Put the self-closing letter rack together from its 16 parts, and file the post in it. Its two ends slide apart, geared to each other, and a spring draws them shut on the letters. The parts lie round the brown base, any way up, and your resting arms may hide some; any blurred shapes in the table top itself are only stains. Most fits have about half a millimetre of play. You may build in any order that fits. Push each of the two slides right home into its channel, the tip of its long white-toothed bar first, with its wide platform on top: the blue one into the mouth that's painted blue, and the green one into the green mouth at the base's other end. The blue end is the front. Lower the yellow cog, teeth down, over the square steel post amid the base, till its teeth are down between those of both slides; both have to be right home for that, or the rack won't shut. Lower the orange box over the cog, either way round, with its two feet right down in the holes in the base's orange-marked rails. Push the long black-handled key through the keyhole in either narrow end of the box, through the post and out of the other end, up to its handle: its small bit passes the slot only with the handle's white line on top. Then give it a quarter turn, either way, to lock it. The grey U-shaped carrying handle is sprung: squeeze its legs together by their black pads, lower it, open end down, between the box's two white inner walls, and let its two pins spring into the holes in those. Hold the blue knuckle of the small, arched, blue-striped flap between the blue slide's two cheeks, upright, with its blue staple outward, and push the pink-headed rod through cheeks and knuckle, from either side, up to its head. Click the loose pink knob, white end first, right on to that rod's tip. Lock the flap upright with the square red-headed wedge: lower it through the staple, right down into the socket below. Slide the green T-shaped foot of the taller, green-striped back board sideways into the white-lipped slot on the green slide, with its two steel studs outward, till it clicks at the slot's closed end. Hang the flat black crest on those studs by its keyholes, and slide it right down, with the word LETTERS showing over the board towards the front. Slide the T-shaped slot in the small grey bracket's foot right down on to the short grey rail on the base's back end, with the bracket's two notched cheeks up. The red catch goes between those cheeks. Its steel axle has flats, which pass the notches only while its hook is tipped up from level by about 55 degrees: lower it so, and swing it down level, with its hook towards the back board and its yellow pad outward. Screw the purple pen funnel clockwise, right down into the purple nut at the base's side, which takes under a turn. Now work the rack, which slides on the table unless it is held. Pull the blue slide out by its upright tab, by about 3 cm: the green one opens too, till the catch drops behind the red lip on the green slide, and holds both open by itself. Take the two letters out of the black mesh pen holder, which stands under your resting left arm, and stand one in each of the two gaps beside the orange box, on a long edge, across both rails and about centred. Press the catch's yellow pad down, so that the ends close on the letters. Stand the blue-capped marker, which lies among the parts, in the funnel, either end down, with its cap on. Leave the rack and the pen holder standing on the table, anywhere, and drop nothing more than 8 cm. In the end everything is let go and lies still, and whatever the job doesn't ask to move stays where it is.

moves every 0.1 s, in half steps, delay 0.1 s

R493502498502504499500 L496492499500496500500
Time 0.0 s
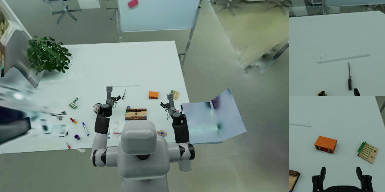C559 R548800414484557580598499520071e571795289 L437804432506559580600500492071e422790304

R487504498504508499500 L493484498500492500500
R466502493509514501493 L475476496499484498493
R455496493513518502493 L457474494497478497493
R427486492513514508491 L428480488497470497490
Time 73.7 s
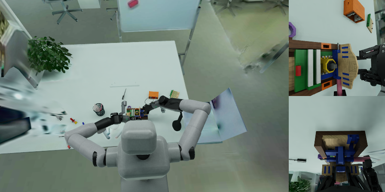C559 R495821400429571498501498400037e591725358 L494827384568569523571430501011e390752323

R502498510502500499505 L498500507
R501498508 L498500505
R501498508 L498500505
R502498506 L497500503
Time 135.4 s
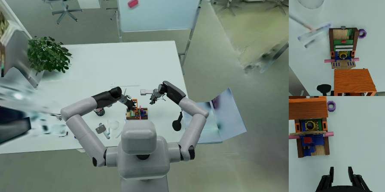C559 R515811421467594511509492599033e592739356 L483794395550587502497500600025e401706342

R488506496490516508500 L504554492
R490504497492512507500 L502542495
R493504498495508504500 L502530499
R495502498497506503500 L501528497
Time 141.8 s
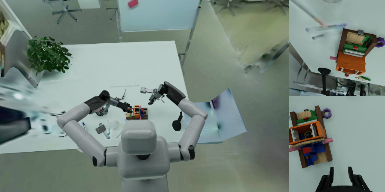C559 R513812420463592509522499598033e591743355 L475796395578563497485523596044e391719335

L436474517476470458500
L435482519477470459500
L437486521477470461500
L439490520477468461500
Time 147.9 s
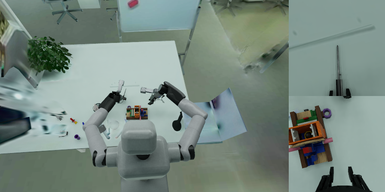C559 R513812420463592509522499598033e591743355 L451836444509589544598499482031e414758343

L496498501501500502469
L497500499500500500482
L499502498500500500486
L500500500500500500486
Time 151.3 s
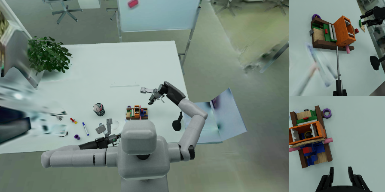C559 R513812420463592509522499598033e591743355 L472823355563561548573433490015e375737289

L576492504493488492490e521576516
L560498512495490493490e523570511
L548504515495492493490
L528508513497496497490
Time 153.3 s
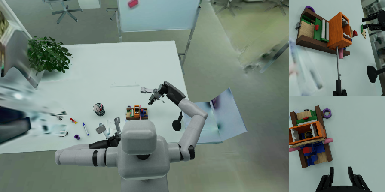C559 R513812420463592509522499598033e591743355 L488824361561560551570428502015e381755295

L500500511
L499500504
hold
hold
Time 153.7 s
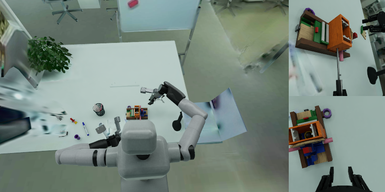C559 R513812420463592509522499598033e591743355 L488824362561560552570428501015e381755295

hold
L500500506
L500500513
L499500515
L500498513
L500498513
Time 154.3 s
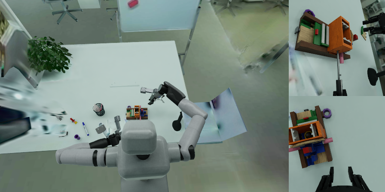C559 R513812420463592509522499598033e591743355 L488824365561560551570428502014e381756296

L499500515
L500500517
L500500517
L499498515
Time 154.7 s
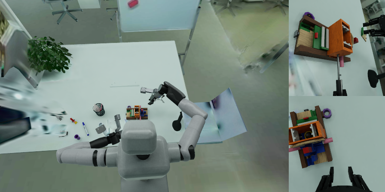C559 R513812420463592509522499598033e591743355 L488824368561560551570428502014e382756297

L499498515
L499500515
L500500511
L500500511
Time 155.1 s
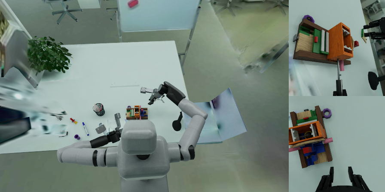C559 R513812420463592509522499598033e591743355 L488824370561560552570428501014e382757298

L500500513
L500498517
L499498515
L499500515
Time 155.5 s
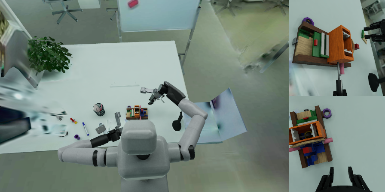C559 R513812420463592509522499598033e591743355 L487824373561560551570428502014e383757300

L500500517
L500498517
L500498511
L500500511
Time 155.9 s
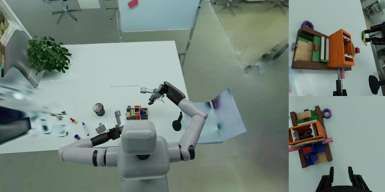C559 R513812420463592509522499598033e591743355 L487824375561560551570428502014e384758301

L500500513
L499500515
L499498515
L500498517
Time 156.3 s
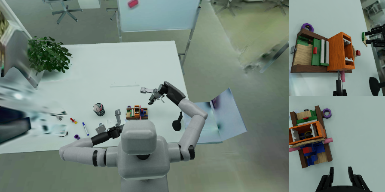C559 R513812420463592509522499598033e591743355 L487824378561560551570428502014e384759302

L500500517
L500500513
L500498513
L501498515
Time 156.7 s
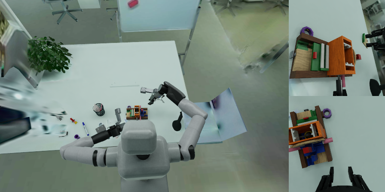C559 R513812420463592509522499598033e591743355 L487824381561560552570428502014e385759303

L500500513
L500500511
L500500513
L500498511
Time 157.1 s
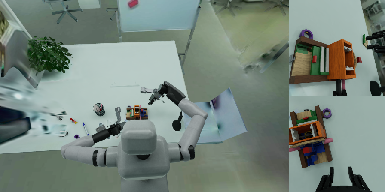C559 R513812420463592509522499598033e591743355 L487824383561560551570428502014e385760304

L500498506
L499498504
L499498504
L498498505
L498498505
L499498504
L499498504
L498498505
L499500504500500511490
L501500504499500520490
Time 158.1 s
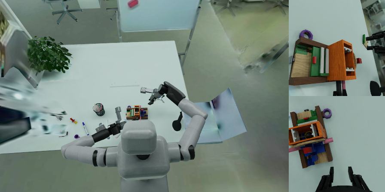C559 R513812420463592509522499598033e591743355 L488824384559562551572430502014e386761306

L501498504500500530490
L499498503500500536490
L501498502501500538490
L501498502501502538490
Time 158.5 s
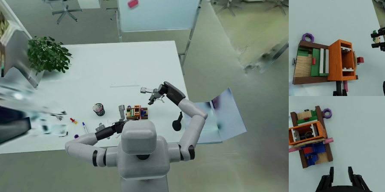C559 R513812420463592509522499598033e591743355 L487825384542576550587450503014e391763313

L501498502499502539490
L501498502499500539490
L503500503501500538490
L503500503501502538490
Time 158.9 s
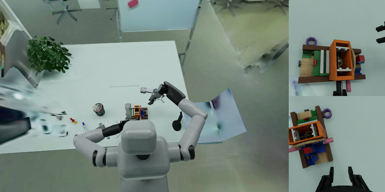C559 R513812420463592509522499598033e591743355 L487825384519585549597477503014e401764326

L501500504499502539490
L501500502499500539490
L499498504501504527490e549368618
L496498506505506513490e523438545
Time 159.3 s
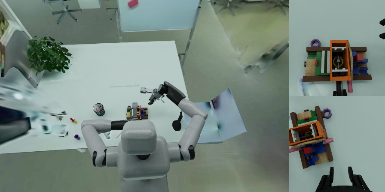C559 R513812420463592509522499598033e591743355 L487825383500588548600497504015e410755342

L499498504
hold
hold
hold
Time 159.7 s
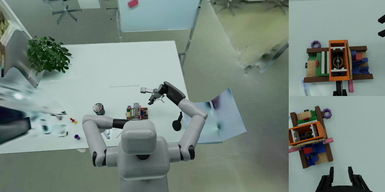C559 R513812420463592509522499598033e591743355 L487825384498587549600500503014e412748347

hold
hold
L499498503500502500514
L499498503500502500513
L499500503500500500511
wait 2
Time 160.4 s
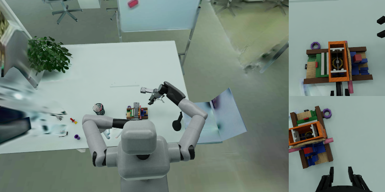C559 R513812420463592509522499598033e591743355 L487824384499587549600500502026e411748347

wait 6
L500500500501500485500
L502500499501500468500
L493500498500498464500
L491500499500498466500e438490452
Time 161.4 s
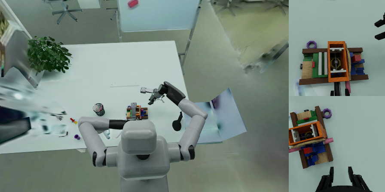C559 R513812420463592509522499598033e591743355 L488825384515586549598482501026e403748341

L494500500500498466500e444492450
L491502499500498466500
L491502499500498466500
L491502499500498466500
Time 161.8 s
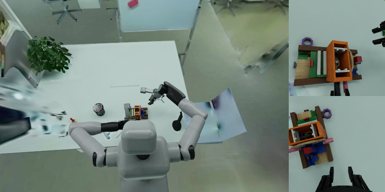C559 R513812420463592509522499598033e591743355 L488824384535580550591459501026e393747332

L494502500500498466500
L491504499500496466500
L491504499500498466500
L492506496499498467500
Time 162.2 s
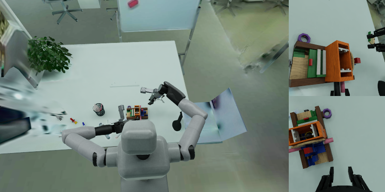C559 R513812420463592509522499598033e591743355 L489823384555567551577436501026e386747322

L490506497498498484474
L493506498499498498474
L500500500500500500485
L500500500500500500485
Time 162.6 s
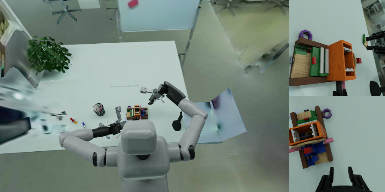C559 R513812420463592509522499598033e591743355 L488824384561561551570428502016e384747318

L500500500500500500485
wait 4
L499500503502500510490
L497502503501500521490
L499500503500500530490
L499500503500500536490
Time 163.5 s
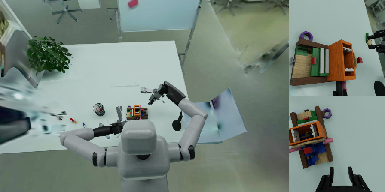C559 R513812420463592509522499598033e591743355 L488824384555567551577436502016e386747321

L501500502499500539490
L501500502499500539490
L501500502499502539490
L501500502499502539490
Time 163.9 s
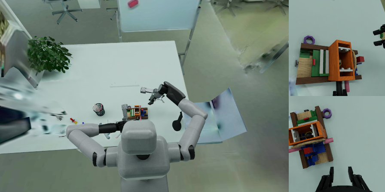C559 R513812420463592509522499598033e591743355 L487825384531581550593463502016e394747332

L501500502499500539490e558510554
L501500502499500539490e565506555
L501500502499502539490
L501500502500502540490
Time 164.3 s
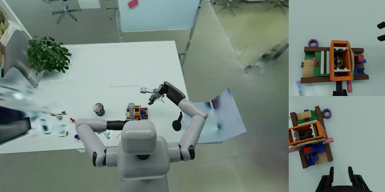C559 R513812420463592509522499598033e591743355 L487825384508587549599490503016e405748342

L501500504500502523490
L503500503500502506490e519486517
Le505486509
hold
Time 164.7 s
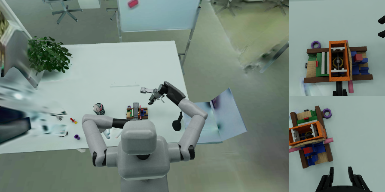C559 R513812420463592509522499598033e591743355 L487825384499587549600500502016e412747347

L501500502501500502514
L501500502500500500512
L501500502500500500510
hold
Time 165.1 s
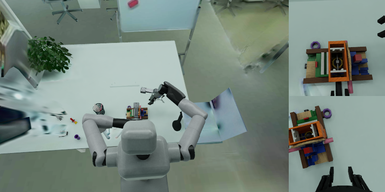C559 R513812420463592509522499598033e591743355 L487825384499587549600500502025e413746348

hold
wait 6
L500490494
L500480489
L502462482e501456515
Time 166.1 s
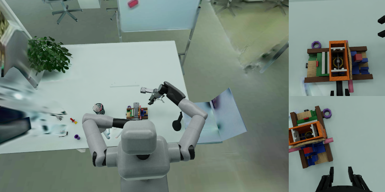C559 R513812420463592509522499598033e591743355 L487824383498587549600501502026e413745348

L501450478503500497500e504430522
L512432493509502488505
L518426504508500480505
L520420520509496473508
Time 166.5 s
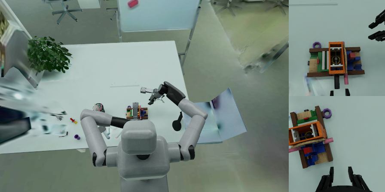C559 R513812420463592509522499598033e591743355 L488813380503586550600495503029e411736350

L522416532513494470505e464462483
L511422543516494473507e463464481
L501428551517494477505
L484442555518492481507
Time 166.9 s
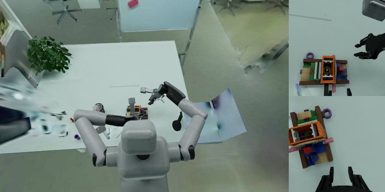C559 R513812420463592509522499598033e591743355 L492798387517580558597476505037e404730346

L472450557520492484505
L454462555517492489507
L441466555519494493505
L418476551519494500507
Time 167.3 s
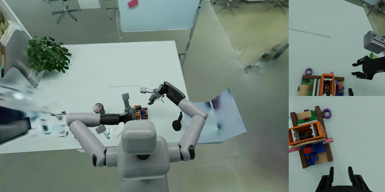C559 R513812420463592509522499598033e591743355 L484787400522568570593464505045e394728337

L403484544518496504505
L386494533516498509507
L372502523514500514505
L362510507511502519507e443504384
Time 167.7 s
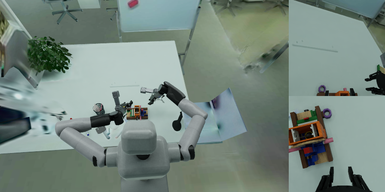C559 R513812420463592509522499598033e591743355 L466785406519560578595468501052e384726324

L359514498511504524505e451506375
L359524481505508526506
L359528470502510529500
L360530461498512530506
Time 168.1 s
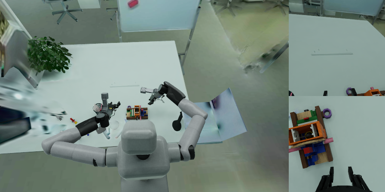C559 R513812420463592509522499598033e591743355 L436789405514558581599489490059e375726297

L364528454494516532500
L366528447491516533506
L368530441489518534500
L372528436484522533506
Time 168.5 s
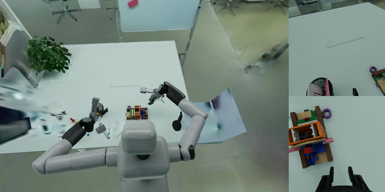C559 R513812420463592509522499598033e591743355 L414794396512564576597510476065e375724277

L372530429483522534500
L374528429479522535500e517470447
L377530425475524537500e513464465
L382528426471526538500
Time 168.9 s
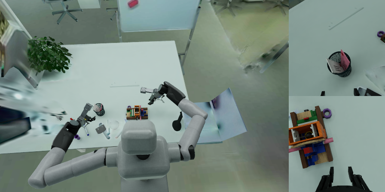C559 R513812420463592509522499598033e591743355 L388801380507578562582531452069e378720264

L385526425469526537500
L393520433468526535500
L395520438467526533500
L402518448467526533500
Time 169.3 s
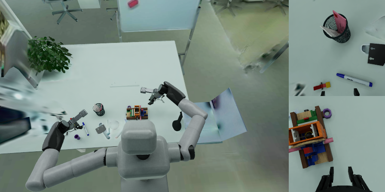C559 R513812420463592509522499598033e591743355 L368805367498589545564536432069e379716262

L409516454465526534500
L419518464465528532500
L422520473463526533500
L434526481464524530500
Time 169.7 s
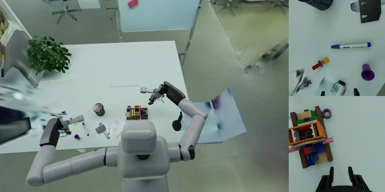C559 R513812420463592509522499598033e591743355 L347809357478596520536527411069e377717269

L444528493468524529500
L454536497471522525500
L467540501474518522500
L477544502477516519500
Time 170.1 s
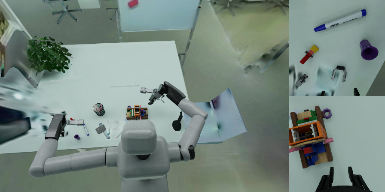C559 R513812420463592509522499598033e591743355 L337814356463593506519514403069e374721278

L482548502481514518500
L489546500486510514500
L493540498488508509500
L495530498492506507500
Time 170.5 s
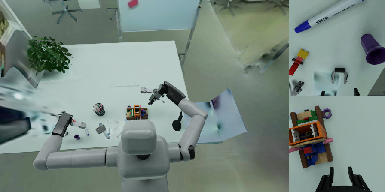C559 R513812420463592509522499598033e591743355 L334824357452588498509503400069e374726286

L495522498494504506500
L499512496
L499506498
hold
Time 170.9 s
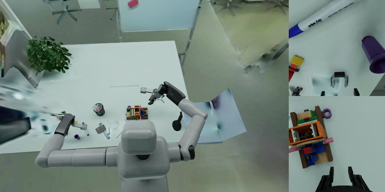C559 R513812420463592509522499598033e591743355 L333826357450587497507501400069e374728289

hold
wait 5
L493516498
L489528498
L490526495
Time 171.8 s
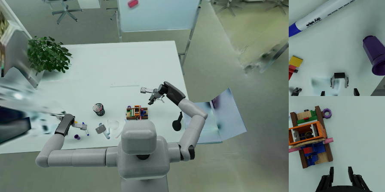C559 R513812420463592509522499598033e591743355 L332828357450586497507501400069e374728289

L492522496
L493520498
L494518500
L496514499
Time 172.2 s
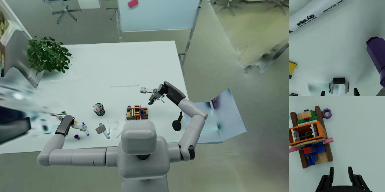C559 R513812420463592509522499598033e591743355 L330833357450586497507500400069e374730291

L496514499
L494514500
L494514500
L497510499
